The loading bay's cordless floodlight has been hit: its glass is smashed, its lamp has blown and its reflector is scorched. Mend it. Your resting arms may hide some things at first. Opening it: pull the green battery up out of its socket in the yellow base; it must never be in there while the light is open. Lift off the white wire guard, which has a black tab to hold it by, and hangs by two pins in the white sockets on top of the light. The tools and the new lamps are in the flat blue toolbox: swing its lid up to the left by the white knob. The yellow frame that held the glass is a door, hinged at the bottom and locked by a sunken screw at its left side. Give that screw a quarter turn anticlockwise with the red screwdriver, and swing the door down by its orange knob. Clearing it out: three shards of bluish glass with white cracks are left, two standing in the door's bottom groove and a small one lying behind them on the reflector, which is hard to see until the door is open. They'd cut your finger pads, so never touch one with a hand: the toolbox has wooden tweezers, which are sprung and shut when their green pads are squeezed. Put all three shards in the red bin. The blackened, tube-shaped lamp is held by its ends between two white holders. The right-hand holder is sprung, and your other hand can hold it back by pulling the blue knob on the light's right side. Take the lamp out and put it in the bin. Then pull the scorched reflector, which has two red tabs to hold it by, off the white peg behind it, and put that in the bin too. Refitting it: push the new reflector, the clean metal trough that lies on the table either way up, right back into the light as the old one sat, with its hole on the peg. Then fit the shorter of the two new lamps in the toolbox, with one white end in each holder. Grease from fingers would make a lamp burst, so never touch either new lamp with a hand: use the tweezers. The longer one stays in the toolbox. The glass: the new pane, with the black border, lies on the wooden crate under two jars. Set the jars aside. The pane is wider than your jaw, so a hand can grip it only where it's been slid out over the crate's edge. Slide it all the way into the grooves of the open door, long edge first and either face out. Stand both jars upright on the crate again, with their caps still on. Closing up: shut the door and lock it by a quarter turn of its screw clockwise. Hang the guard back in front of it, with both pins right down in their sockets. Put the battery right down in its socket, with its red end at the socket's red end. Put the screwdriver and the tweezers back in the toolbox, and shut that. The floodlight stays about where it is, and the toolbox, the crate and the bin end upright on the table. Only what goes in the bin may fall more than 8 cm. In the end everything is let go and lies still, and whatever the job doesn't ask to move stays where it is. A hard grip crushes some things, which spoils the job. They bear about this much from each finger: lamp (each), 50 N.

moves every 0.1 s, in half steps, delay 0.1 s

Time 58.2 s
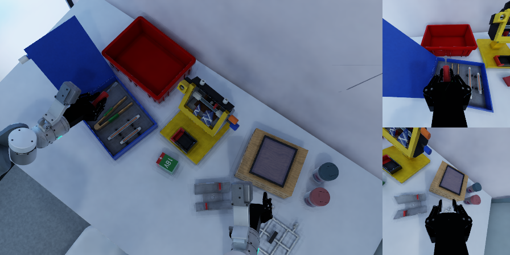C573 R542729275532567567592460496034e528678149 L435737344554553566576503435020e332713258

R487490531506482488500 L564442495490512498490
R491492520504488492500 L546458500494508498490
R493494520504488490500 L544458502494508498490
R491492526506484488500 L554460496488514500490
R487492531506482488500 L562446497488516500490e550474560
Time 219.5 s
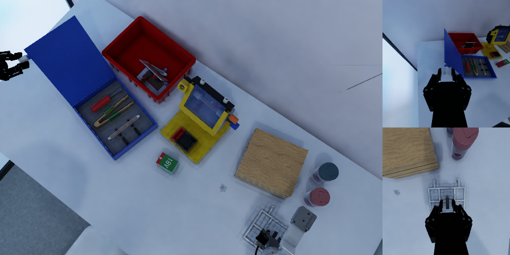C573 R555750247521593529581500442029e529670150 L384716363569549553564491424032e304654259

R500506500
R500504500
hold
hold
R498504500
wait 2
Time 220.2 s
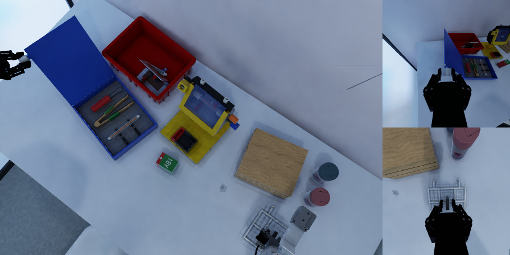C573 R555751247521594529581500442029e529670150 L385716363569549553564491424032e304655260

hold
hold
R500500500498498500471 L498500498498500500467
R500500500498498500471 L498500496498500500468
R500498500500500500482 L500498498500500498479
R500498500500500500491 L498498498500500498483
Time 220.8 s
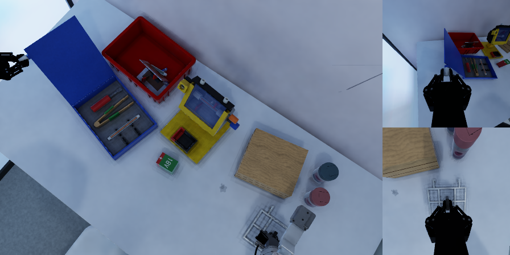C573 R555751247521594528582499442010e529670151 L384716363569549553564491424017e304655260

R500498500500500500491 L498498498500500500483
R502498500500500500491 L498498498500500500483
L513482481490500492490
L529466465481500483490
L542460452477502479490
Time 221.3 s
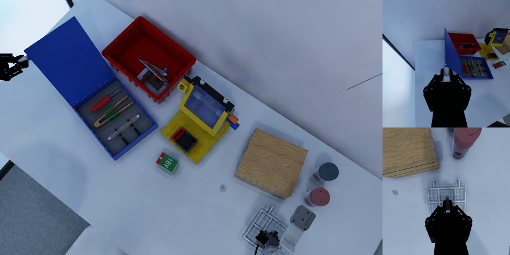C573 R555751247521594528582499442010e529670150 L387713360572549550564481425017e304654259

L544462448475502479490
L536472458481502485490
L536478458483502485490
L544478450479500481490
L538484456481500485490
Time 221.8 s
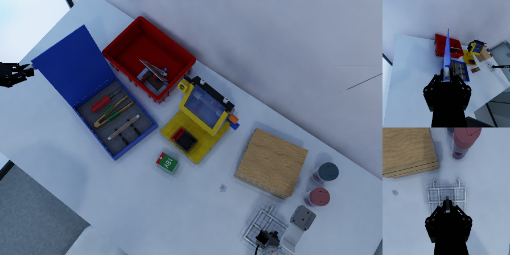C573 R555751247521594528582499442010e529670150 L396706348580545540559457432017e302653256

L538490454481502485490
L546492446477502481490
L538496454481502485490
L538502452485502487490
L546506446483502485490
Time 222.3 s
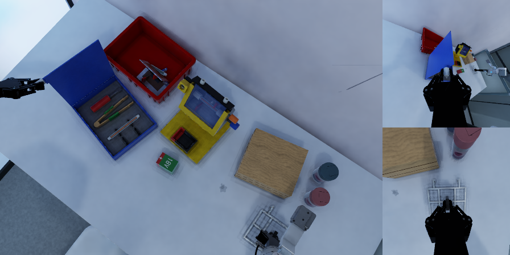C573 R555751247520594528582499442010e529670150 L406704338586539534551439440017e302652255

L542508448483502487490
L542516448488502490490
L546522444490502492490
L544524448490502492490e506492512
L542532448490502492490e509496518
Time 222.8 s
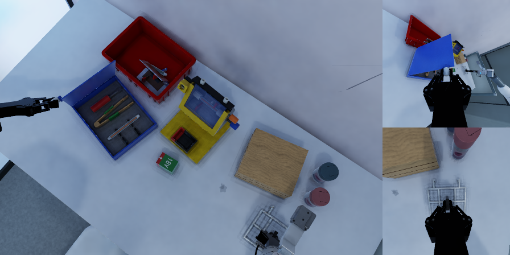C573 R555751247520594528582499442010e529670150 L416707326590533530544428447017e302653256

L542540446490502494490
L538540450490502494490
L534546455494502498490
L534552455
L530550459
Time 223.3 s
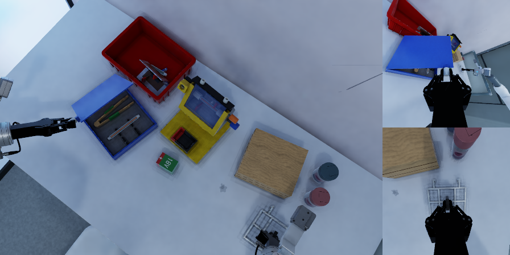C573 R555751247520594528582499442010e529670151 L426716315591531528541424449017e305654261

L527556463502500506490
Re502490504 L527564463508500512490
Re502490504 L523560469508500512490
L519562473506500510490
L519570475508500512490
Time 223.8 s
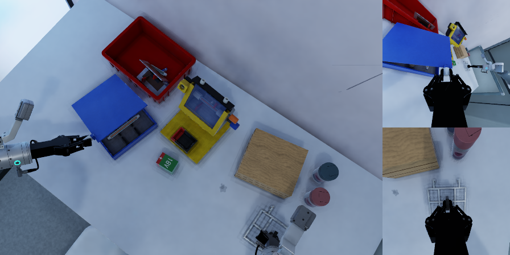C573 R555750248521594528582500442010e529669151 L432729307589535530546431444017e309660267

L515566479508500510490
R500488500 L509564486508498510490
R500474500 L508560488508498510490
R500468502 L506554490506500508490
R500476502 L502538494
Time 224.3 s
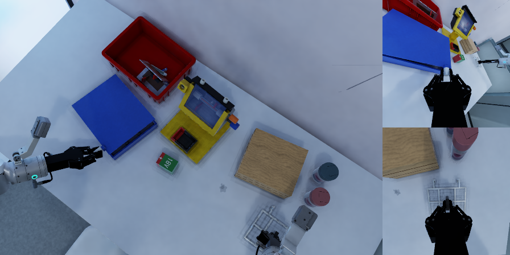C573 R555747247520594528582499442010e530668150 L435743304586539534551440438017e314667273

R500476502 L500526496
R498474502 L500518498502500504490
R500474504 L500516498
R500478502 L500512498
R500482500 L500512498
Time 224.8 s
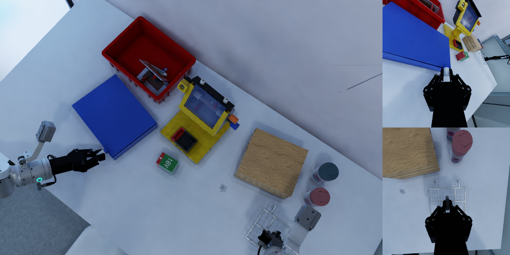C573 R555742247520594528582499442010e530667150 L435747303585540534552442437017e316670275

R498482502 L500512498
R498482502 L500510498502500502490
R500482502 L500510498
R500488502 L500508498
R500494502 L500504498
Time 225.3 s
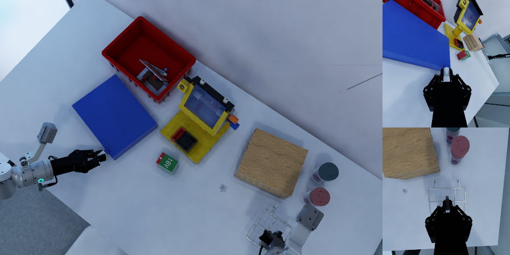C573 R555739247521594528582499442010e530666149 L435748303585540535553443437017e316671275

L500504498
hold
hold
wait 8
R479484515506500496491 L500504500498500502519
R459468530512500492491 L500504500498500502519
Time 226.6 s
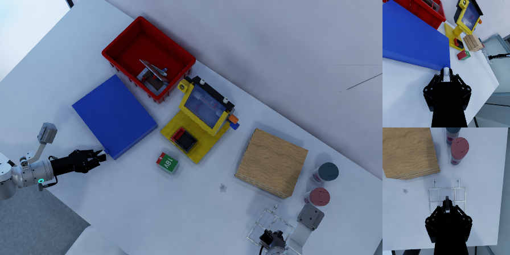C573 R553738248522593529581499442010e530665149 L435749303585540534553443437019e316671275

R461468530512500492491 L500502500500500500516
R463468532512502492491
R458466540514502489491
R450462546514500489491
R465474531510500494491
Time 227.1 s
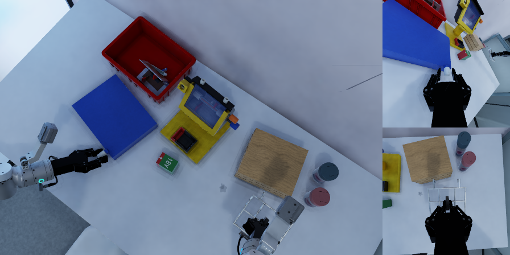C573 R543729258530587539581499441010e530665151 L435749303585540535553443437035e316671275

R467474535510500492491
R464470544514502489491
R452466554516500489491
R469478535510502492491
R469482537510500494491
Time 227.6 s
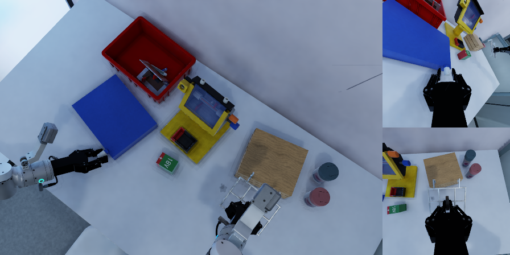C573 R534723267537580547580499440010e530666159 L435749303585540534553443437035e316671275

R466476547512502492491
R456476556514502489491
R468484541510500492491
R470488539508500494491
R470484551512502492491
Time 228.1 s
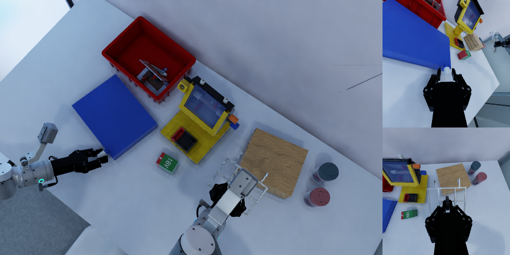C573 R526717279544572554579498438010e530666170 L435749303585540534553443437035e316671275

R460482562514502491491e489488567
R472492539508502494491e492480548
R478486541508500492491
R476484555512502490491
R467484563512502490491
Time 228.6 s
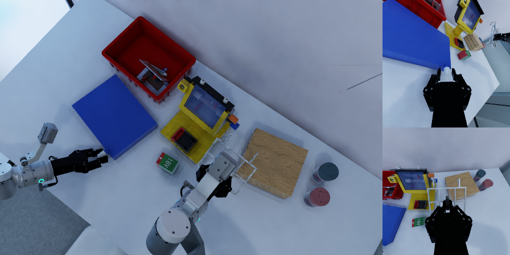C573 R519713290549564560578499437010e527665181 L435749303585540534553443437035e316671275

R476494543508502494491e482484549
R476496543508502494491e480480549
R476488557512502490491
R469488567514500489491
R480496545508502494491
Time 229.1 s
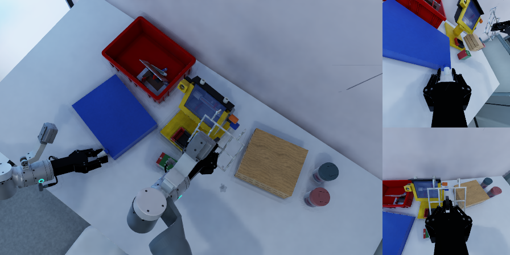C573 R511710306554552566577499437010e520663197 L435749303585540534553443437035e316671275

R480502543506502494491e470488547
R478498557510502492491e460486556
R471492567512502490491
R480494547510502494491
R484506545508502496491
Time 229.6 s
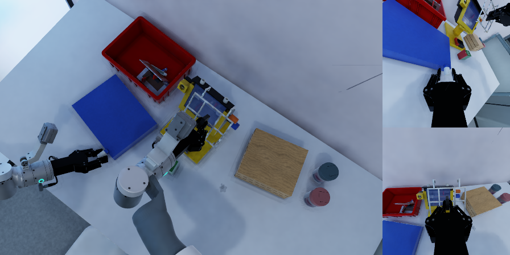C573 R505709319558544569576499436010e511663210 L435749303585540534553443437035e316671275

R490510550508502494491
R486512547506502494491e460502538
R501518530e473500523 L486492495
R511518522 L476488491
R517520515 L474490491
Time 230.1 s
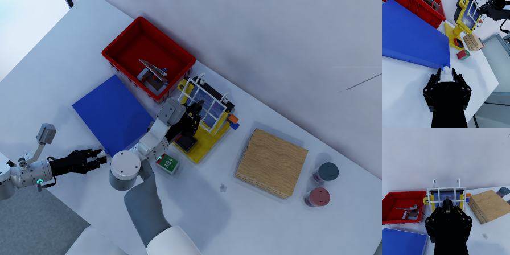C573 R504712329560539570576499435010e504665217 L433748302585540534552443437035e315669274

R510520512 L480492493
R506512506 L488494494
R502510500 L488494496
R498510498 L488494494
R498512496 L486494497
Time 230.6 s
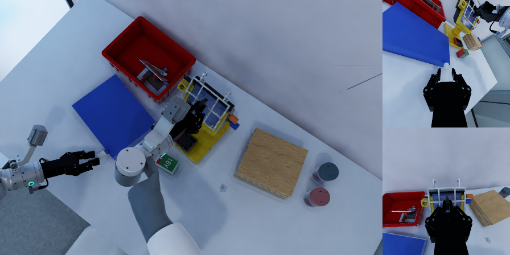C573 R505715330561539569576499435010e503666217 L430746301585540534553443437035e312666272

R498512496 L486494495
R498512496 L486496497
R500508496 L492498496
R500504498
hold
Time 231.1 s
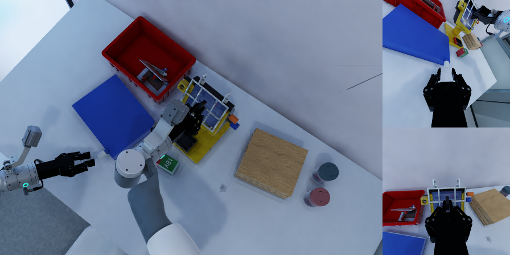C573 R505716330560539570576499435010e503667217 L427745300585540534553443437035e311664270

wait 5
R498504498502498502491
R496506496
R496508494
R496506496
R498506496
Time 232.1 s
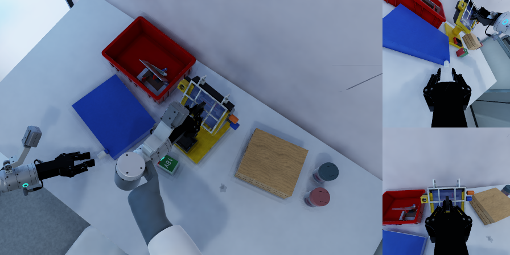C573 R504717329560539570576500435010e503668217 L427745300585540534553443437035e311664270

R498506496
R498506498
R498508498502500500491
R498508498504500498491
R496512496504500496491
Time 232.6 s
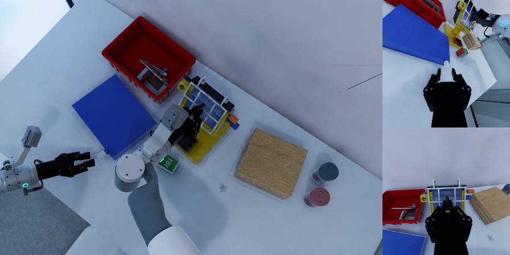C573 R504719328560537571576501435010e503669217 L427745300585540534553443437035e311664270

R496512496504498496491
R496512496504498498491e496498504
R496508498e496494504
hold
hold
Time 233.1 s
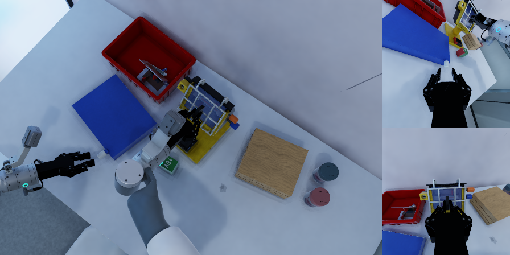C573 R504720328561534572576501435010e503669217 L427745300585540534553443437035e311664270

hold
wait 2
R498502500498500500540 L500500500500500500537
R498502500498500500540 L500500500500500500537
R500498500500500498540 L500500500500500500526
R502498500500500500527 L500500500500500500508
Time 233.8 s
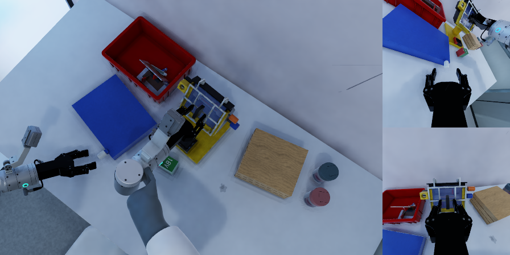C573 R503721328560534572576501436049e502669217 L427745300585540534553443437070e311664270

R502498500500500500513
R502498500500500500506
hold
hold
hold
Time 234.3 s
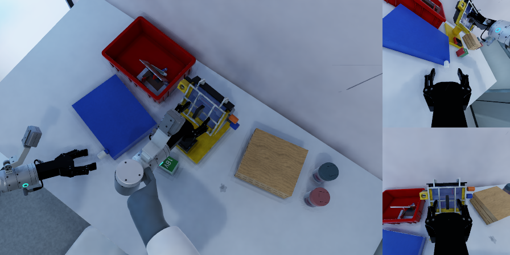C573 R503721328560534572576501436063e504668217 L427745300585540534553443437071e311664270

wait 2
R481490479
R464480457
R478486443
R501496434
R514504443498500502500
R522510449
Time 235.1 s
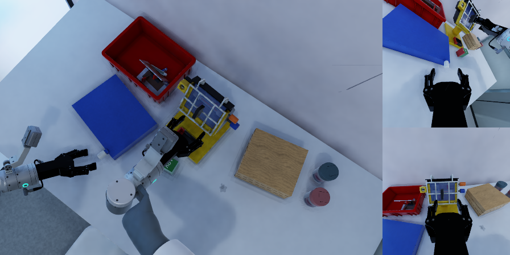C573 R500718314560535572577501436063e509665212 L427745300585540534553443437071e311664270

R536514444496500502500
R544520438e538476456
R525510463e519474477
R525510463498498500500
R532514453
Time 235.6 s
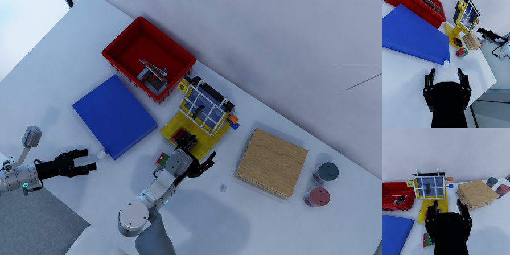C573 R507721303559537572578501437063e517661203 L427745300585540534553443437071e311664270

R546520438496500502500
R526512461
R529510463
R532514453498498502500e520478459
R546522438e526478445
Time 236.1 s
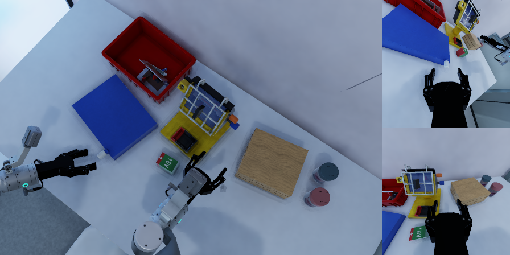C573 R516725291557539572578501438063e523659193 L427745300585540534553443437071e311664270

R529508463
R531512463496500502500
R538514456
R554518442496500502500
R531514463
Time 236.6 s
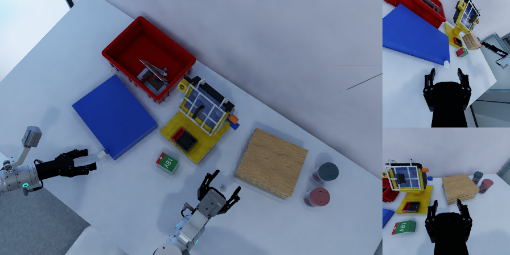C573 R525728280555542572579501439063e527657180 L427745300585540534553443437071e311664271

R535512467e514514445 L518482501504498506500
R542514462498498500500e515520429 L536466503510496510500
R560526446494502504500 L552448502512498510500
R537516466 L536466499506500504500
R539514470 L544468496510502506500
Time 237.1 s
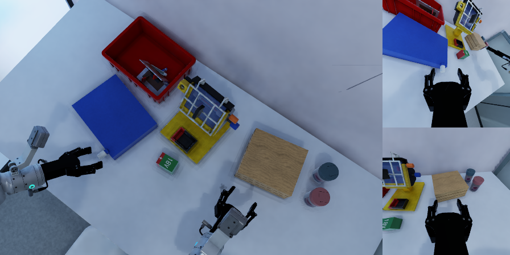C573 R535731271555544571579500439063e530659164 L433739300581544539558451435071e314666273

R549516468498498502500e501518434 L556476498515498513500
R566522455e499522420 L578462491517500513500
R570522459496502502500 L582474487517500513500
R569524467 L584482487517500513500
R571520471496500502500 L581492483515502513500
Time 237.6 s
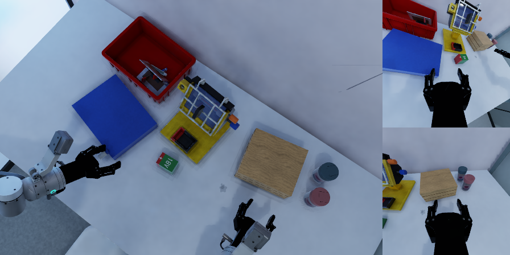C573 R549735264553546572581500441063e530662152 L448736299571551548567471432071e326676281

R571518477e495510466 L582494487515502513500
R577514485498502502500e495512476 L582500487515500515500e601564530
R574518489496502502500 L581500485515500513500e607562520
R570518497 L573508481510500512500
R560514506 L561510483508500510500
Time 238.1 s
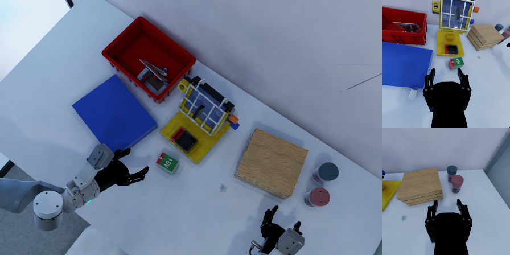C573 R566739261551548571581500441063e529663147 L465738297563554556571489430071e348689289

R548512510498498500500 L552506490508500508500
R538510506 L542506490506500506500
R526508503 L530502495
R518508505 L522502495504500502500e524518493
R516508507 L516502499e522518491
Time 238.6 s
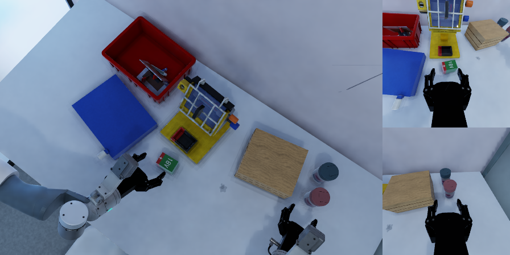C573 R575740263551549571581500442063e530663150 L474739295560554559572497430071e361694289

R516506507 L516506495502500502500
R514506505 L514504497502498504500
R512506506 L514502497
R512508506498500502500 L514500497
R512508506 L512500500502500502500
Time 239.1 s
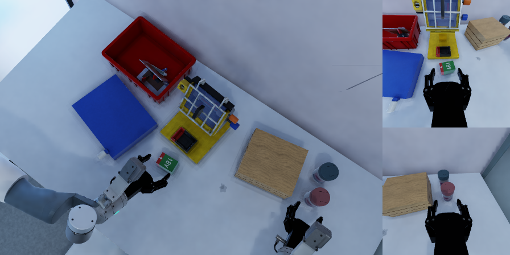C573 R579741265550549571582500442063e530663152 L477740294558555560572499431071e365697288

R508504504 L508500500
R502504500 L506498500e502510494
R498504500 Le498510494
R498504500
R498504500
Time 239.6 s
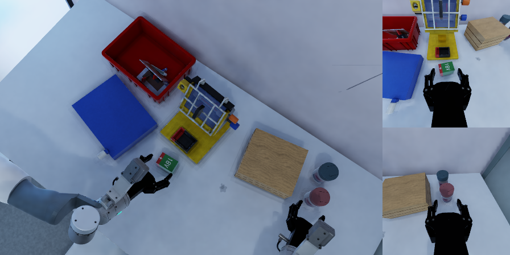C573 R580741265550550571581500442063e530664153 L477740294558555561572500431071e366698287

R500504500
hold
hold
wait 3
R511512516 L508516510500496500500
R521522529 L515530515500494500500
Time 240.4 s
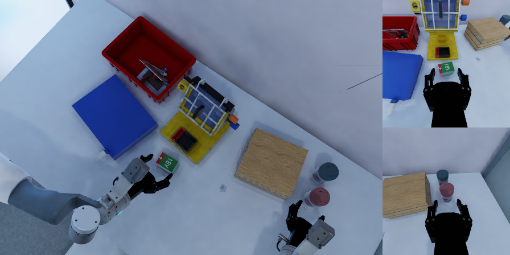C573 R581743266550550571581500442063e530664155 L478741295558554561573500432071e367698287

R517516523 L510526510
R515512517 L506524506500496500500
R515512519 L508522508500494500500
R513512519 L506526506500494502500e511524482
R511510514 L504518504e505524482
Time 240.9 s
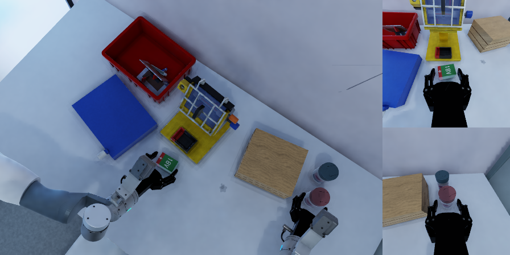C573 R584746272550550571582500442063e530667162 L481746298555553564576500435071e371701285

R510508512 L502518502498496500500
R508506512 L504514504
R508506510 L504512504498496500500
R508506510 L504512504
R508506510 L504512502500496500500
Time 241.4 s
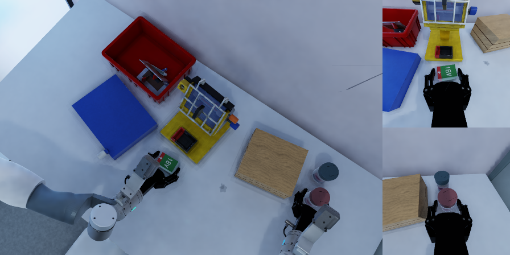C573 R587748274550550570581500442063e530669166 L482749299553554565578500437071e372704283

R506504508 L502510502e501518486
R502502504 L500508498e498514488
L498506498
hold
hold
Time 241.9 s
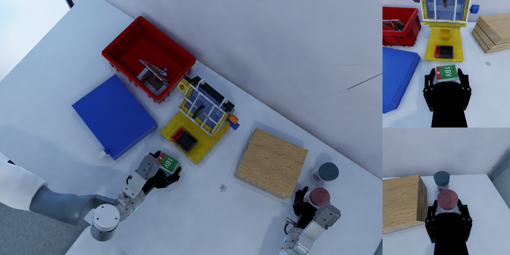C573 R587749275550550571582500442063e530669167 L483750300552554566579500438071e372706281

hold
R500500500500500500460 L500502500500500500460
R500500500500500500460 L500502500500500500460
R500500500500500500460 L498502498498500500460
R500500500500500500460 L498502498498500500460
R500500500500500500460 L498502498500500500460
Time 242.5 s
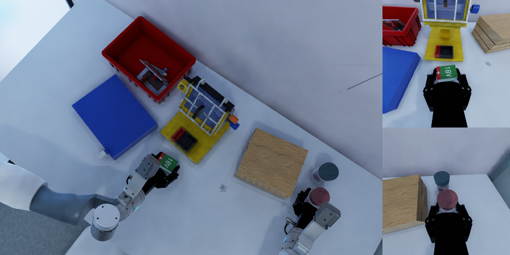C573 R587749275550550571582500442047e530669167 L483750300552554566579500438058e372706281

R500500500500500500460 L498502498500500500460e496510492
R500472500 Le496512490
R500444500
R506412502 L502482502
R506398502 L506462506
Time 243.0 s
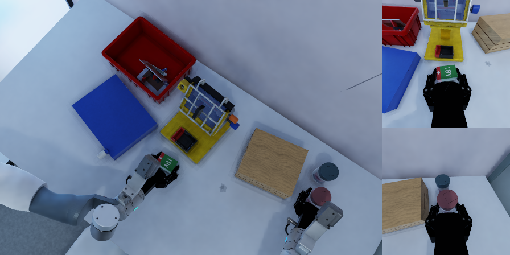C573 R587741275550551570582500442047e530665164 L482750299552555566579500438058e372707280

R504392504 L511434514
R504394504 L513420517e506500500
R502434502e499490474 L509444514e502508494
R504472502e499504486 L504478506
L500496502
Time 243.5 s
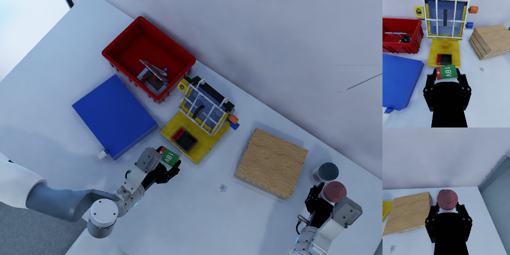C573 R587723276550550571582500442047e530659157 L484739301552555566578500438058e373706281

R502502496 L502494504
L502492504
L502492504
L502496502
hold
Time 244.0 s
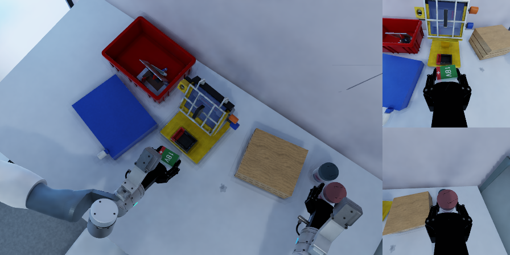C573 R587723275550550571581500442047e530660158 L484739301552554566579500438058e373706281

hold
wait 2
R479498523
R460498546
R462498542
R464500540
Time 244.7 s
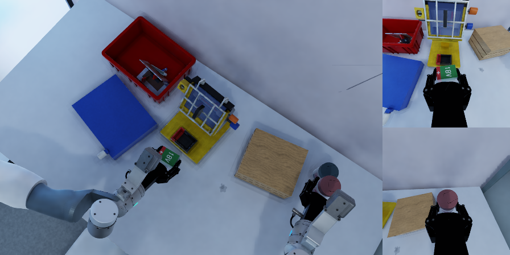C573 R582722281550550571582500442047e530659162 L484739301552554566579500438058e373707281

R460500546498502502490
R448496558 Le497514486
R448498556 L509498514500504500490e496510490
R450502556e496518542 L517502525498508500490
R450504554500498502490e494520542 L518498537500510502490
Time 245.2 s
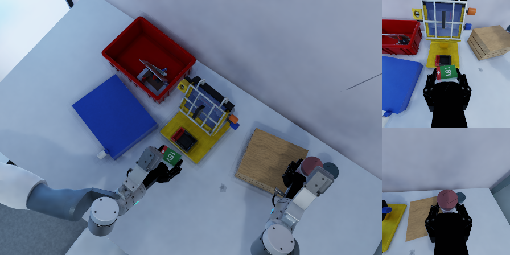C573 R572721294551551570581500441047e530660171 L486739303555555563576499435058e372707280

R454512550 L522494549502510502490
R462516544 L524492551502510500490
R465516537 L520492547502508500490e498492506
R479512523 L511496532e498500500
R488516512498500502490 L509500524502504500490
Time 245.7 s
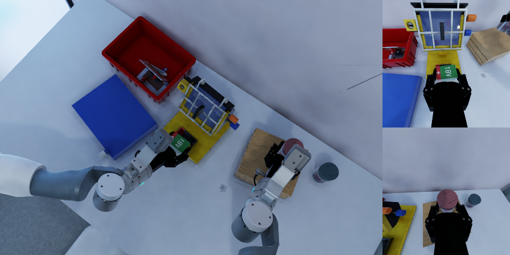C573 R563723303549551570582500442047e528663180 L491738313559554559571500429058e372704283

R494518508 L513502519500508500490
R492520506 L509498526
R492518506 L507498522502504502490
R494514504 L507498516
R498516502 L502502512
